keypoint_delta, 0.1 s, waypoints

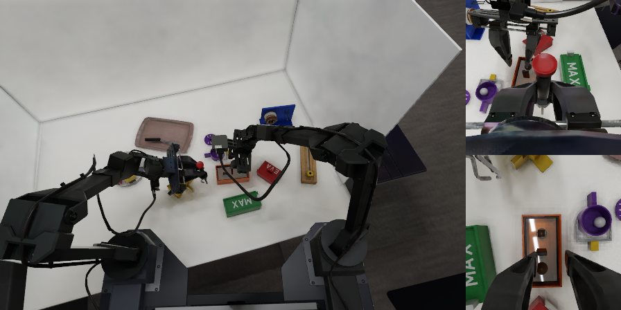R -11 848 423, -40 92 -1, -9 -2 100, 30. L -106 753 347, 78 61 17, 21 0 -98, 13. Camera 942, -1 88 47, 100 1 0

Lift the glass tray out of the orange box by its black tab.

R501511493505500491503502500 L504506497498501506503502482
